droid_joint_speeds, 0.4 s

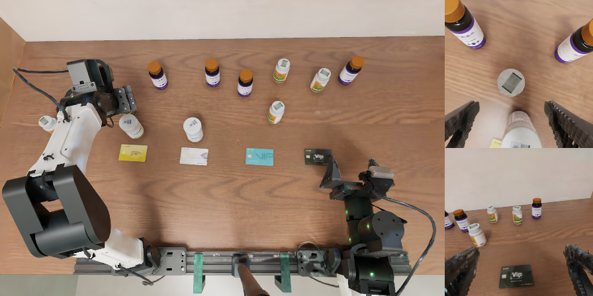R joints -3 0 2 -9 1 5, 237 -267 173, 99 -8 -14, -9 -99 -8, 94. L joints 13 103 74 -27 0 -1, 439 363 120, 53 14 -84, 26 -97 0, 70. Camera 63 39 788, 33 2 -94, 0 -100 -2

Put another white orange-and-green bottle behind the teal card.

[0.00, 0.00, 0.00, 0.00, 0.00, 0.00, 0.00, 0.00, 0.01, 0.00, 0.01, 0.00, 0.00, 0.27]
